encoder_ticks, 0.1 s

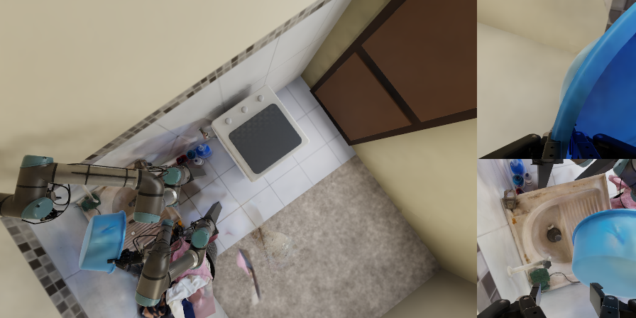R joints 56 -96 57 -56 -78 -28, 420 -288 586, 19 13 -97, 8 99 15, 62. L joints 49 -72 146 -277 -79 -109, 454 79 393, 81 -45 39, 11 -53 -84, 9. Camera -420 -67 1495, -3 -5 -100, -90 43 1
2683,954,2700,1409,1164,1726,62,2606,1226,3707,-1102,1150,805,9

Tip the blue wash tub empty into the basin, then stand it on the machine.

2683,954,2700,1409,1164,1726,62,2629,1131,3719,-966,1127,803,0
